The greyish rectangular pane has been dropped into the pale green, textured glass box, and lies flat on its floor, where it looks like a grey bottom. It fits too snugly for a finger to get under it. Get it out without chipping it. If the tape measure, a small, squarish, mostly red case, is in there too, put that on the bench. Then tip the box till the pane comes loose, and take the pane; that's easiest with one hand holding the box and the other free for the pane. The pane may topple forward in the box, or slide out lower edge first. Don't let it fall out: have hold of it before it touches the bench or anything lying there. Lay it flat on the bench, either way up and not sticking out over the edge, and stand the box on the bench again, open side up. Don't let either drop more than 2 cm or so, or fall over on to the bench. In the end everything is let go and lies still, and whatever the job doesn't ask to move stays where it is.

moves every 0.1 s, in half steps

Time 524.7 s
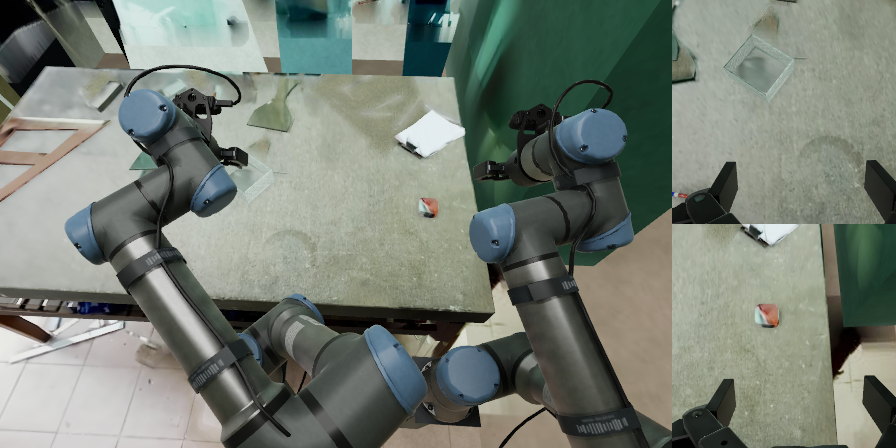C557 R592658381502588548600501494087 L438657393503587549600501493088

L496510512498502501494
L492520523496504501494
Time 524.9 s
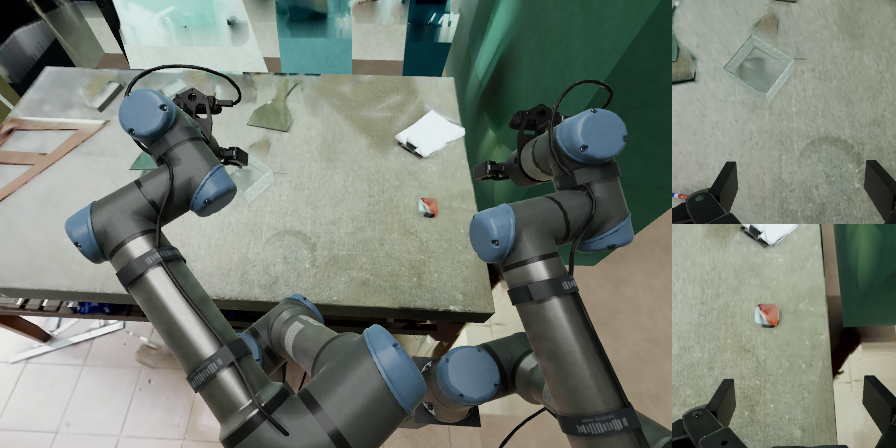C557 R592658381502588548600501494087 L438657394503587548600501492085

L481548555491512504489
L472568577487516505494
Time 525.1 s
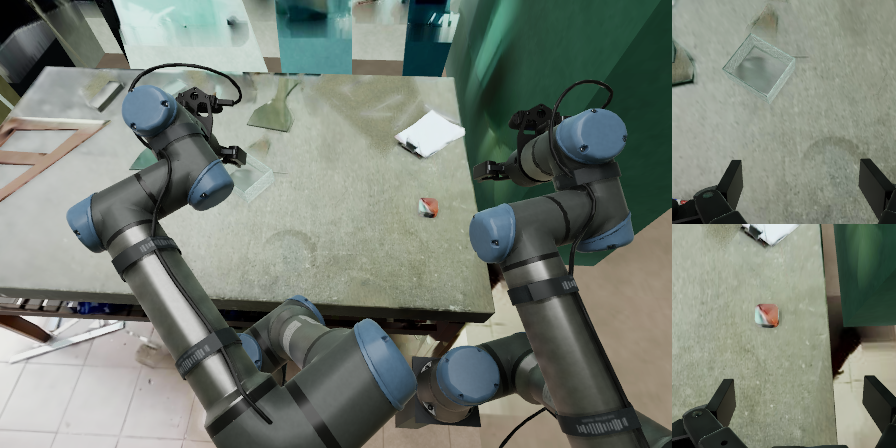C557 R592658381502588548600501494087 L437660397503588547600502490082

L466588599483522507489
L464592604481522507494
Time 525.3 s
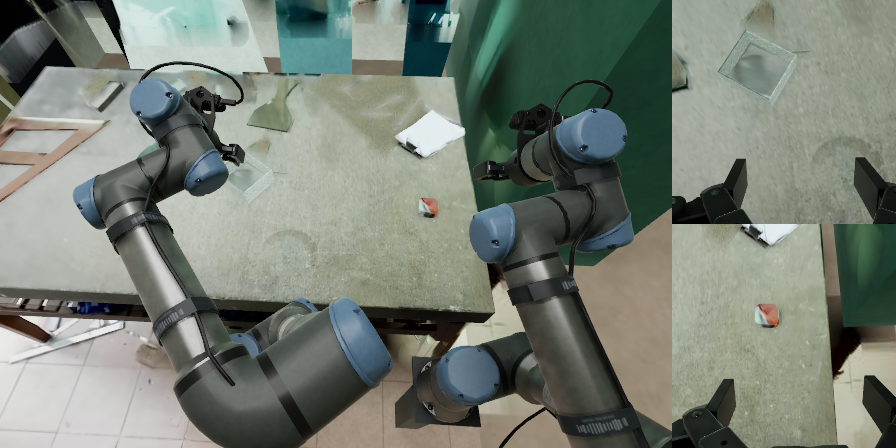C557 R592658381502588548600501494087 L433670409505591541598503482073

L461594610481524507489
L460596612481522507494
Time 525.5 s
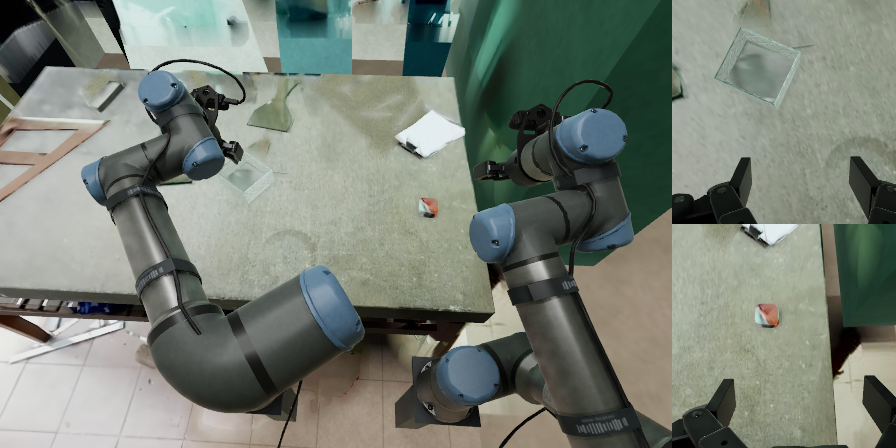C557 R592658381502588548600501494087 L429679419505594534597504474068

L460596612481522507489
L462596612481524507494
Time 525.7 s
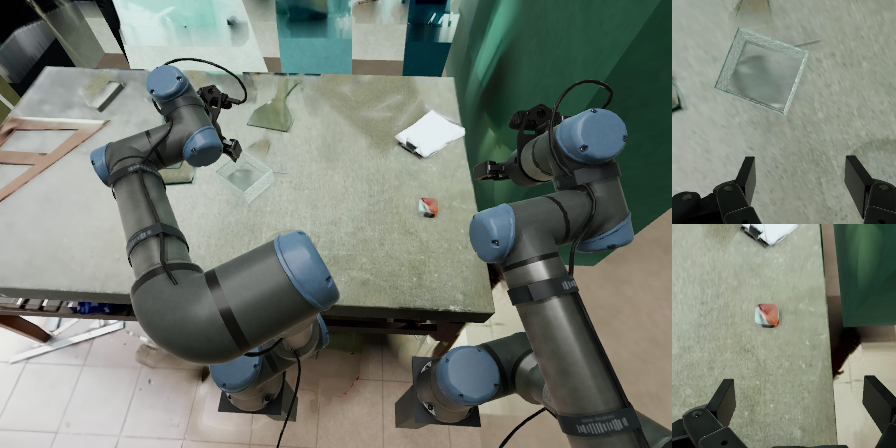C557 R592658381502588548600501494087 L426688429505596528594504467062

L461594610481524507488
L461594610481524507494
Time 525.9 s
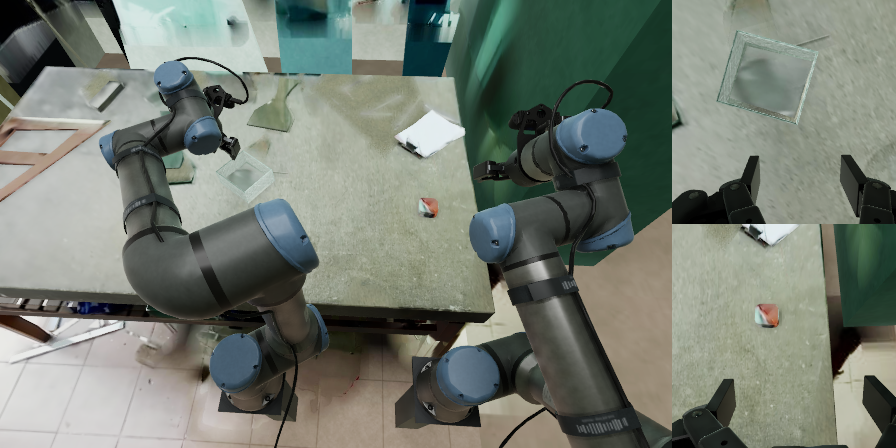C557 R592658381502588548600501494087 L423694437506597524592504461059

L460596612481522507488
L462596612481524507494
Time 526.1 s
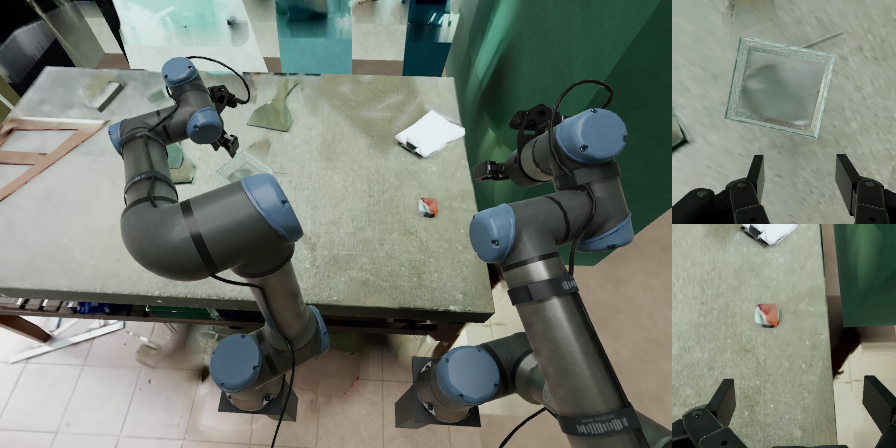C557 R592658381502588548600501494087 L420703447505598518589504455053

L461596610481524507489
L461596610481524507494
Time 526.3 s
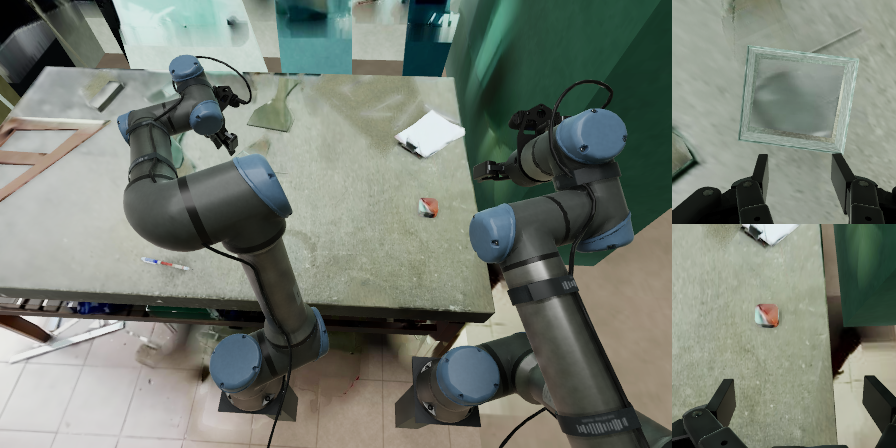C557 R592658381502588548600501494087 L415714460503599510584503446045

L464588600483520507489
L469580590483518507494
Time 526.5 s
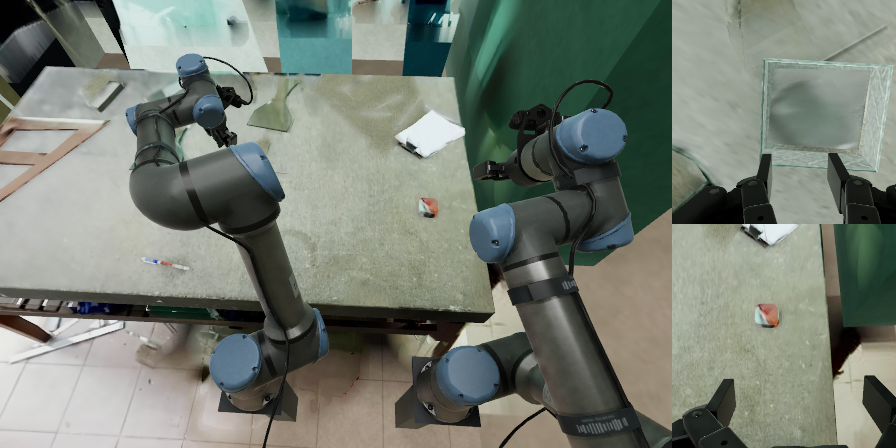C557 R592658381502588548600501494087 L412722469501600505581502441039

L479556562489514504488
L484538543493510503494
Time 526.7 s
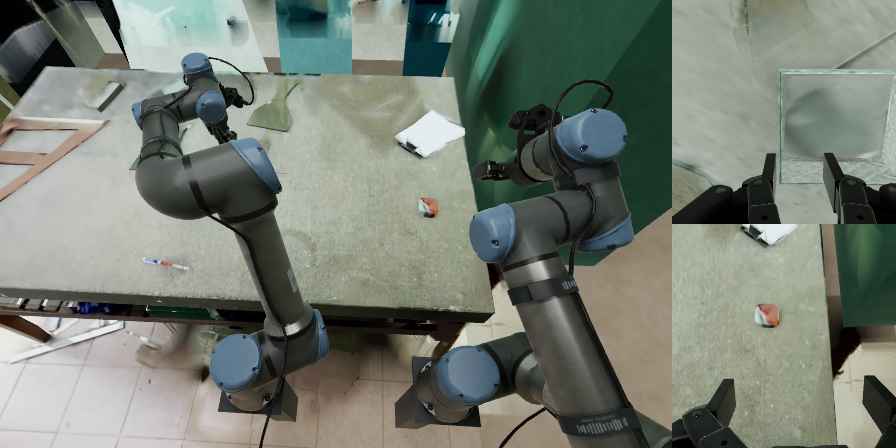C557 R592658381502588548600501494087 L410727474500600501578500437033

L494516517496504501494
L497508508
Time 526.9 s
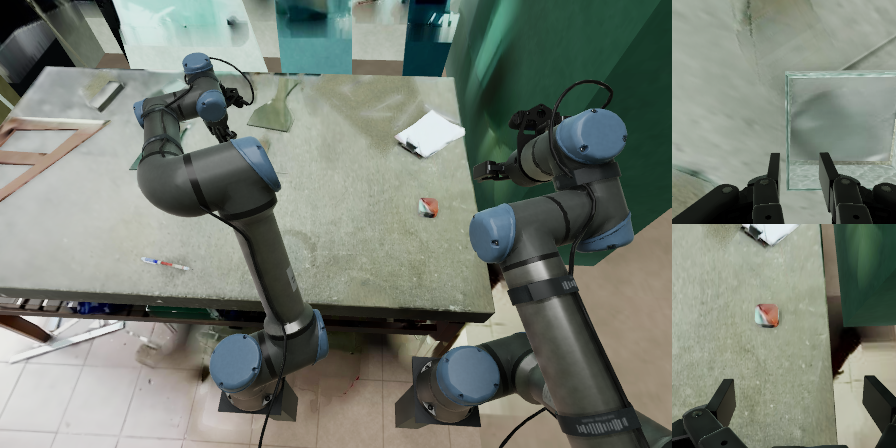C557 R592658381502588548600501494087 L409728476500600500577500436030

hold
hold
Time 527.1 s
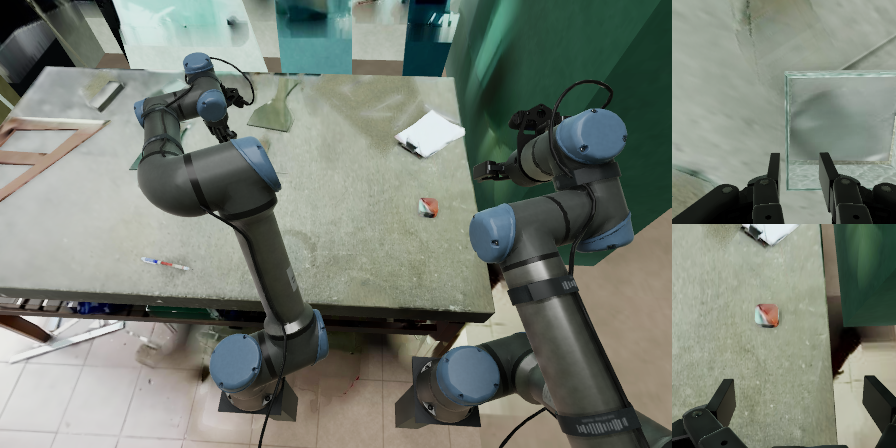C557 R592658381502588548600501494087 L409728476500600500577500436030

hold
L498510501
L496516501
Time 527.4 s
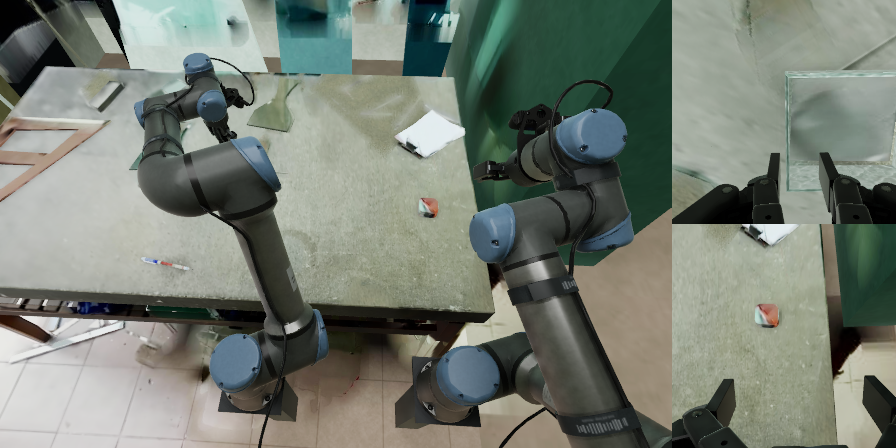C557 R592658381502588548600501494087 L409729476500600500577500436030

L494536502
L493552503
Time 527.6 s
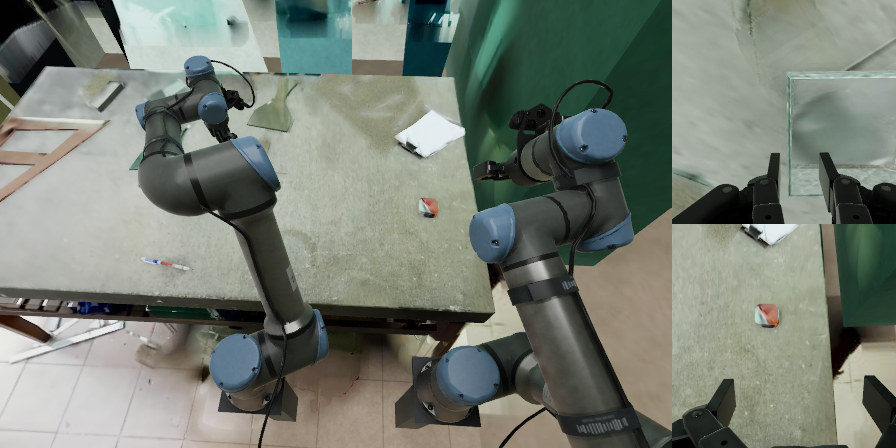C557 R592658381502588548600501494087 L409732476500600500577500436030

L491568504
L491570504
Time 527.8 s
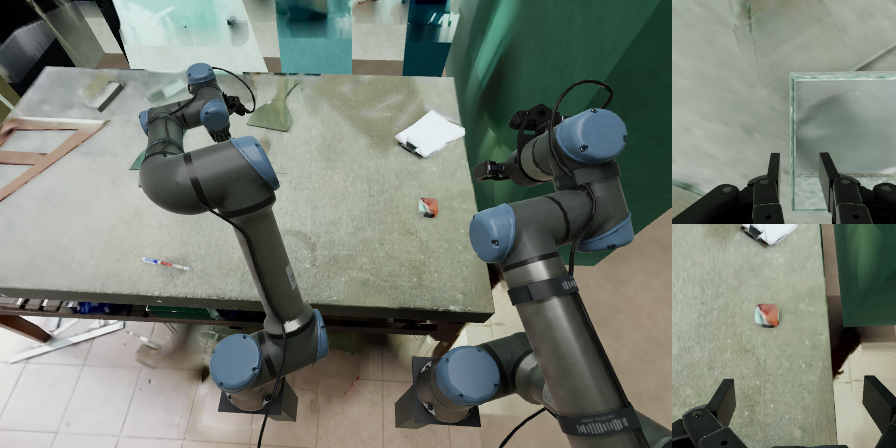C557 R592658381502588548600501494087 L408738477500600500577500436030

L494566500
L497562499
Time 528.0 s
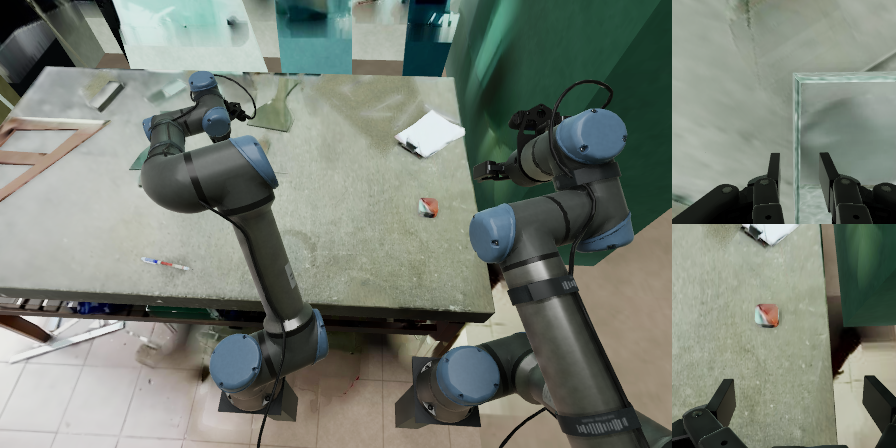C557 R592658381502588548600501494087 L408744477500600500577500436030

L499552498
L497548499
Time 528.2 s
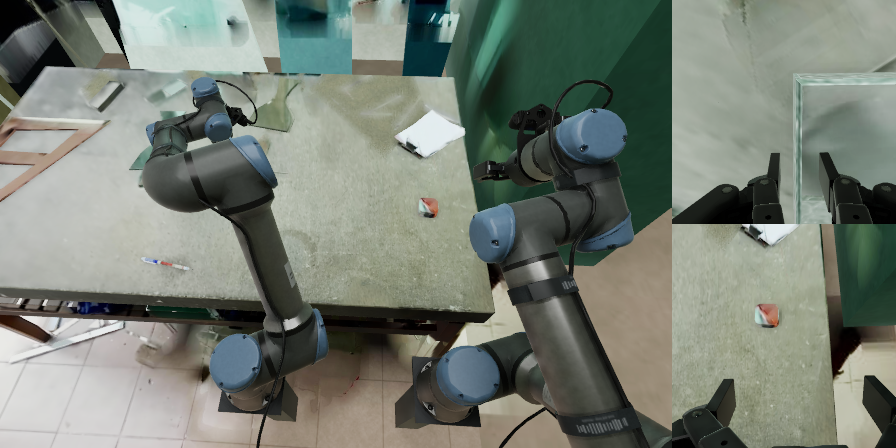C557 R592658381502588548600501494087 L408748477500600500577500436030

L497534499
L499526498
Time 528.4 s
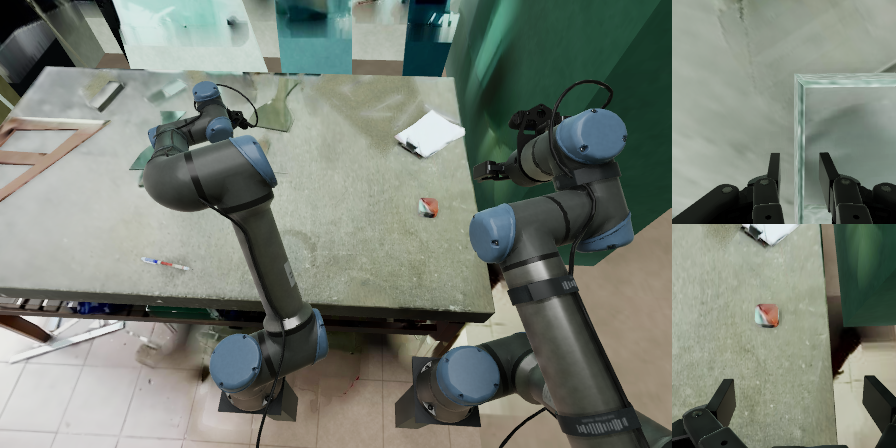C557 R592658381502588548600501494087 L408751477500600500577500436030

L499512498499500498470
L499504498499500498470
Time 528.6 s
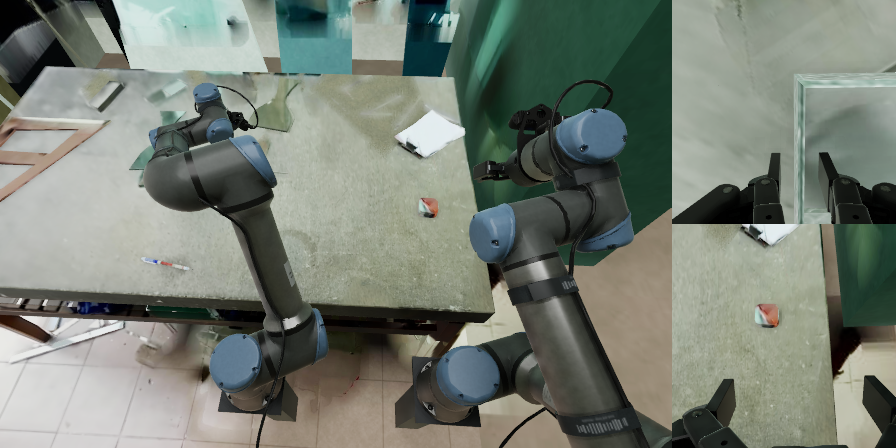C557 R592658381502588548600501494087 L408752477500600500577500436021

L500500500500500500471
L500498500500500500486
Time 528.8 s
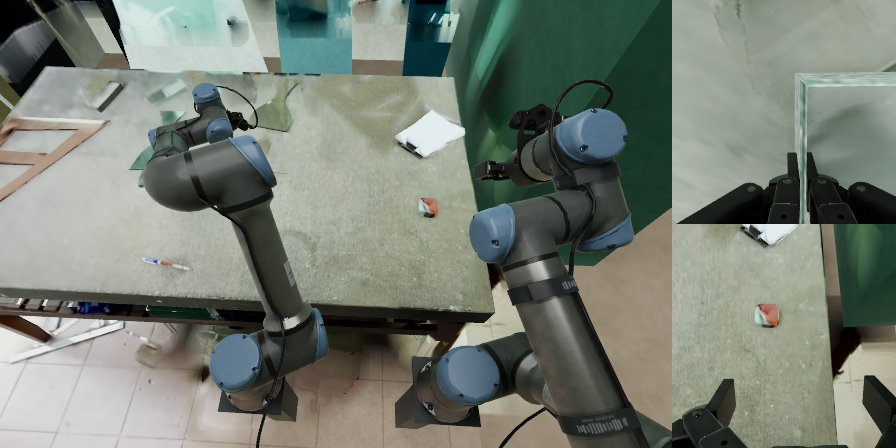C557 R592658381502588548600501494087 L407752477500600499577500436006

L500498500500500500495
L500500500500500500495
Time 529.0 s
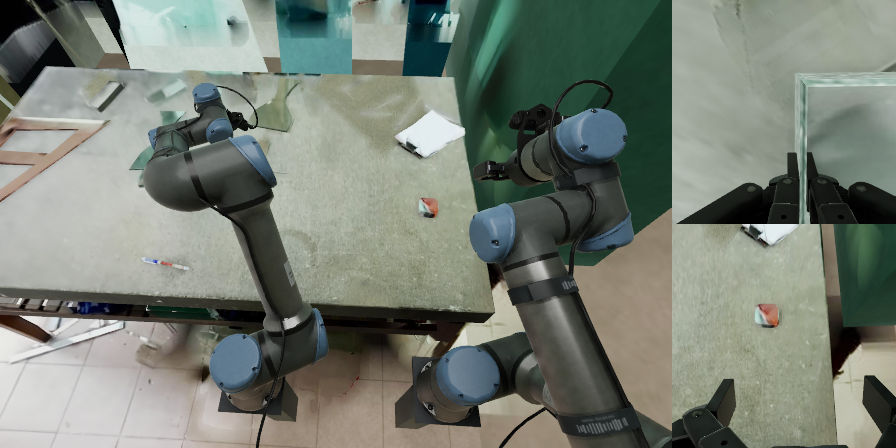C557 R592658381502588548600501494087 L408752477500600499577499437006

L499500503502500499495
R493500505503496497500 L499490503
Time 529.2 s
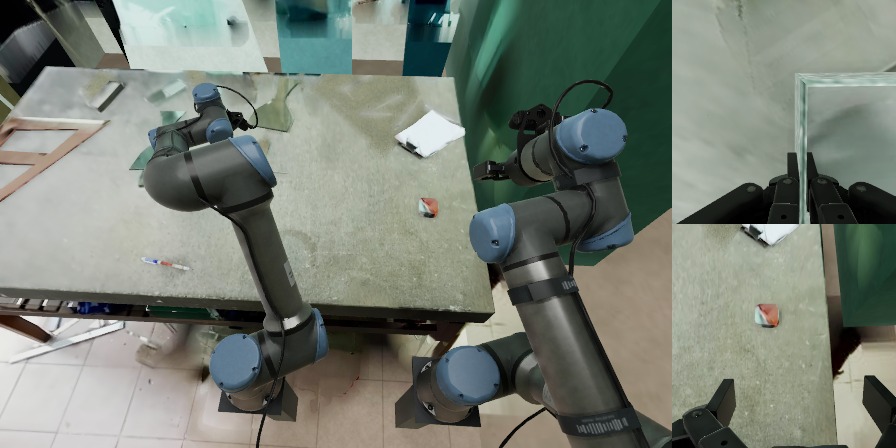C557 R592658381502588548600501494087 L407752477500600500577500436006

R487502511507494495500 L500484500499500496495
R467504526516484487495 L502460499493498494495
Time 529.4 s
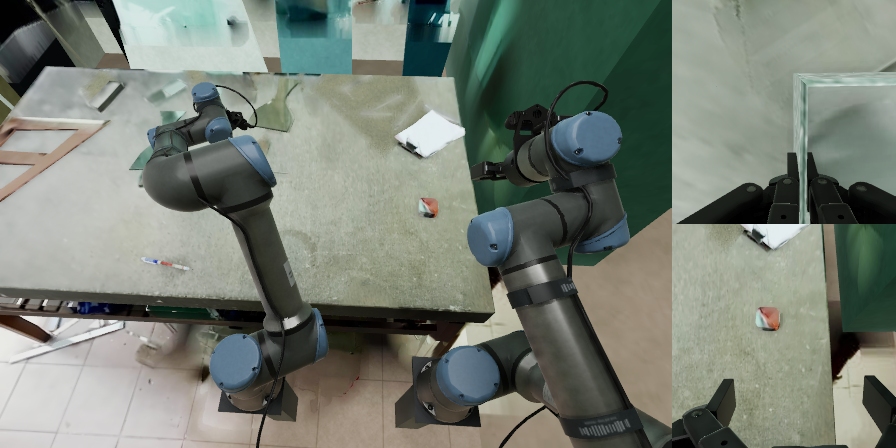C557 R591658383503586551600499497087 L408751477502600499577498437006

R454506537523478482495 L503442501492496490495
R441506547529470476493 L516432496492482490495
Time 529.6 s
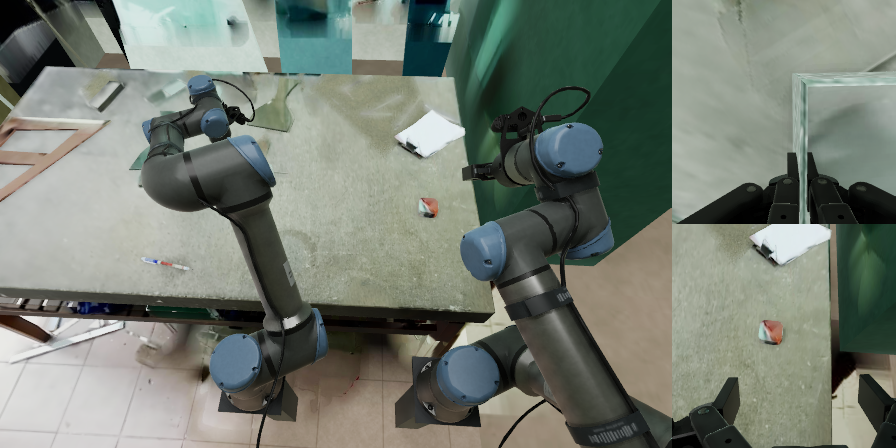C557 R586659386504582558600492504082 L408746476505600496578493438006

R438506550530470473500 L525430492494472490495
R435506549532468472495 L542432488497454493495
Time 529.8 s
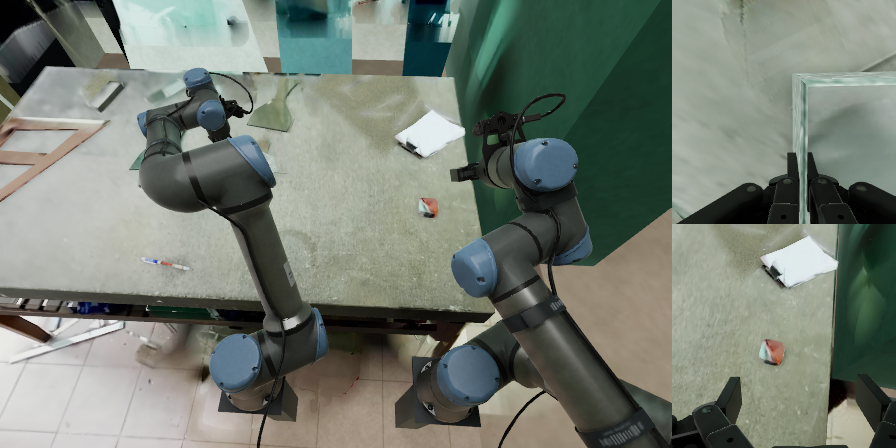C557 R580660391505575566598483513080 L411740476508599494584490447006

R434508550532468472500 L554440485497446493495
R435508547533468474495 L563446480499438492495
